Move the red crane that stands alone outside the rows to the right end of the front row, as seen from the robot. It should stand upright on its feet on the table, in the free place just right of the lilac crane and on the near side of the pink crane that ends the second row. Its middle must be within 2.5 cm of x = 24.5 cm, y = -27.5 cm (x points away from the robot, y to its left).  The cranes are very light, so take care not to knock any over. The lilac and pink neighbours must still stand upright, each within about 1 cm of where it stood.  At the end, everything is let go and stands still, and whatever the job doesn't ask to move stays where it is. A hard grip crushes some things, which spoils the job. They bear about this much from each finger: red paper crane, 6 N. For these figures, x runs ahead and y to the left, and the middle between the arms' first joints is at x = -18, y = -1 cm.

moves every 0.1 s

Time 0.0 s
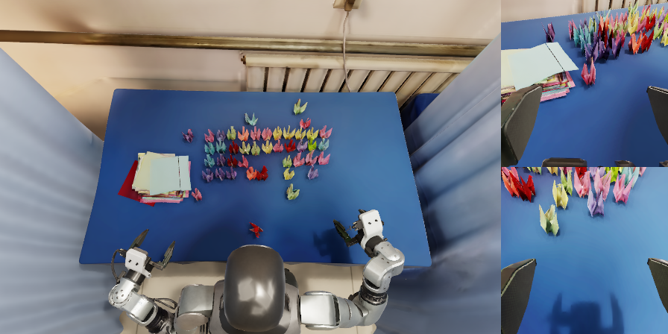C570 R577716291468559574594508534082e582712228 L441717277540526588591498459082e455726213

R489506497500497500500
R477512494501494499500
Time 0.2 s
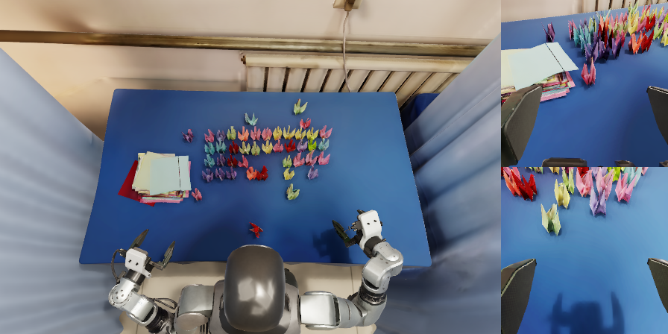C570 R575718290466558574593509536082e581713227 L441717277540526588591498459082e455726213

R461520490501490498500
R451524488502487497500
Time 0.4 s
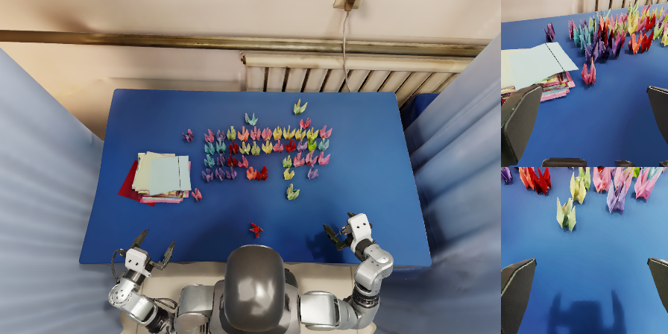C570 R568722288462558572591509541082e578717225 L441717277540526588591498459082e455726213

R445526486502485497500
R444526486503485497500
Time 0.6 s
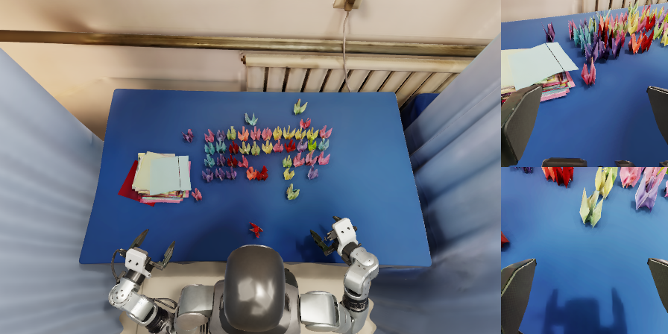C570 R558727285456558569587508549082e574720221 L441717277540526588591498459082e455726213

R444525486503485497500e492496470
R442525487503485497500e508481470
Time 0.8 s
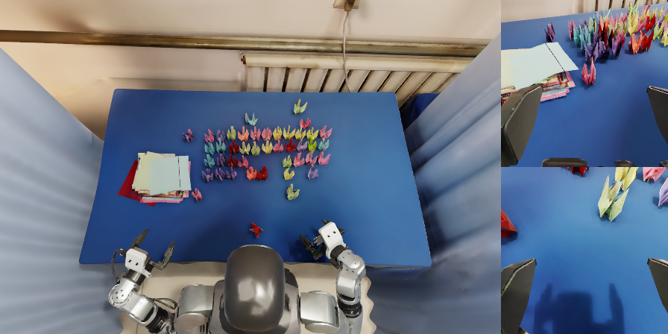C570 R551733283456561566584503554082e572719216 L441717277540526588591498459082e455726213

R434523485503482500500
R432522486504483503500
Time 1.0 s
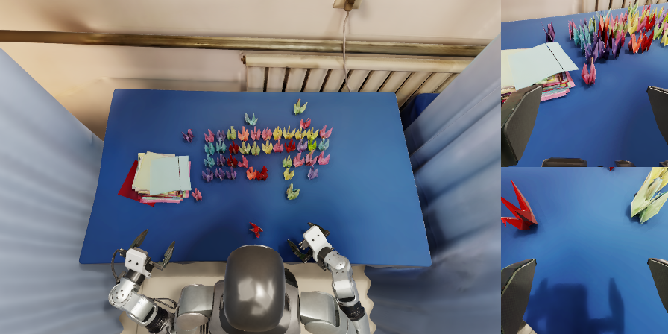C570 R541738281450561561578502562082e575715212 L441717277540526588591498459082e455726213

R440520486504484503500e496504501
R450520487503485501500e495508506
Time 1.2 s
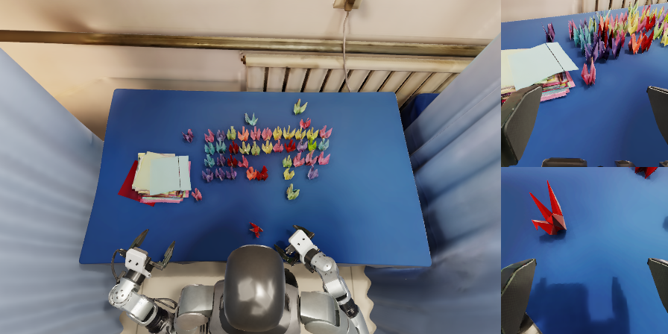C570 R531742278443559558572502569082e575716213 L441717277540526588591498459082e455726213

R463516489502487500500
R471512490501489500500
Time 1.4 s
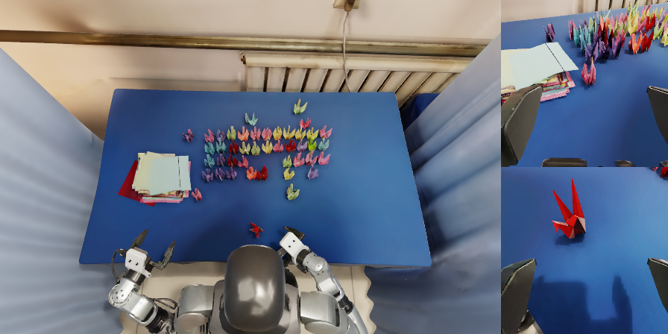C570 R525745277440559554567500574082e575717214 L441717277540526588591498459082e455726213

R483506493500493500500
R491502496500496500500
